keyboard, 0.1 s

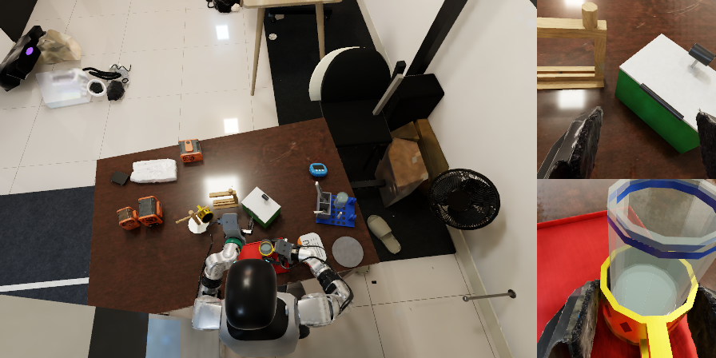R -19 1108 261, -93 31 21, 22 1 97, 54. L -110 999 345, 16 43 89, 99 -12 -12, 67. Camera 1135, -1 89 46, 100 1 0

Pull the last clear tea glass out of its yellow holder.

R> r1 x11 L> d7 r1 s3 k1 e4 j1 x1
